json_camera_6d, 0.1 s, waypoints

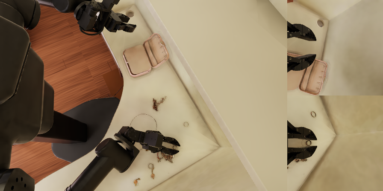R 143 233 798, 84 35 42, -24 93 -28, 18. L -63 -338 843, 56 -22 80, 62 75 -23, 44. Camera 876, 0 -28 -96
{"right": {"position": [0.143, 0.233, 0.798], "rotation": [0.485, -0.133, -0.864, -0.244, 0.929, -0.279], "gripper": 0.018}, "left": {"position": [-0.063, -0.338, 0.843], "rotation": [0.551, -0.622, -0.556, 0.620, 0.751, -0.227], "gripper": 0.044}}

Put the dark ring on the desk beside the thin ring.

{"right": {"position": [0.165, 0.189, 0.809], "rotation": [0.488, -0.130, -0.863, -0.238, 0.932, -0.274], "gripper": 0.000}, "left": {"position": [-0.064, -0.338, 0.842], "rotation": [0.556, -0.622, -0.551, 0.619, 0.753, -0.224], "gripper": 0.044}}
